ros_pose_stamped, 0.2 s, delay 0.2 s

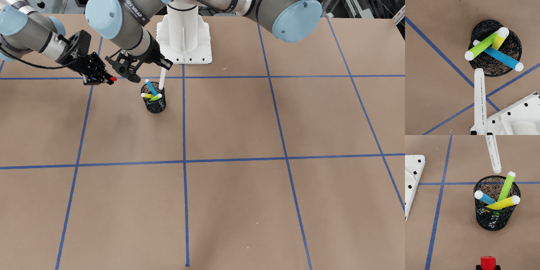R 313 -271 133, 1 60 -80, 100 -2 0, 17. L 320 -64 220, -38 29 -88, -65 -76 3, 15. Camera 850 1 807, -41 8 -91, 6 100 6
right_pose: {position: {x: 0.3133, y: -0.2711, z: 0.1330}, orientation: {x: -0.677, y: -0.665, z: -0.224, w: 0.220}}
right_gripper: {position: 0.0174}
left_pose: {position: {x: 0.3199, y: -0.0642, z: 0.2199}, orientation: {x: -0.908, y: 0.340, z: 0.235, w: 0.073}}
left_gripper: {position: 0.0152}

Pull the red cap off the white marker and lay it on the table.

right_pose: {position: {x: 0.2919, y: -0.3097, z: 0.0475}, orientation: {x: -0.704, y: -0.697, z: -0.097, w: 0.095}}
right_gripper: {position: 0.0000}
left_pose: {position: {x: 0.3301, y: -0.0864, z: 0.1503}, orientation: {x: -0.909, y: 0.332, z: 0.235, w: 0.086}}
left_gripper: {position: 0.0004}
